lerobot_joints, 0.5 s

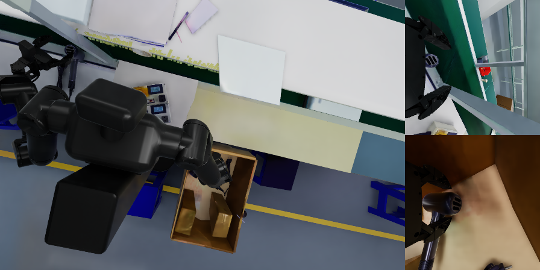R joints 29 -27 31 -34 -56 11 18, -240 -354 -137, -17 22 -96, -34 -93 -16, 87. L joints 43 15 41 -116 11 16 -52, 272 436 232, 75 -32 -58, -39 -92 0, 105. Camera 103 -179 1401, -8 -10 -99, 24 -97 8
{"right_j1.pos": 28.8, "right_j2.pos": -26.8, "right_j3.pos": 31.2, "right_j4.pos": -33.9, "right_j5.pos": -56.5, "right_j6.pos": 10.7, "right_j7.pos": 17.7, "right_grip.pos": 83, "left_j1.pos": 42.7, "left_j2.pos": 15.2, "left_j3.pos": 41.2, "left_j4.pos": -116.5, "left_j5.pos": 10.8, "left_j6.pos": 16.4, "left_j7.pos": -52.2, "left_grip.pos": 100}

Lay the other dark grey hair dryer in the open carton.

{"right_j1.pos": 41.6, "right_j2.pos": -36.1, "right_j3.pos": 27.5, "right_j4.pos": -57.9, "right_j5.pos": -62.9, "right_j6.pos": 15.5, "right_j7.pos": 8.7, "right_grip.pos": 83, "left_j1.pos": 40.1, "left_j2.pos": 22.8, "left_j3.pos": 40.7, "left_j4.pos": -110.0, "left_j5.pos": 10.4, "left_j6.pos": 14.8, "left_j7.pos": -57.2, "left_grip.pos": 100}
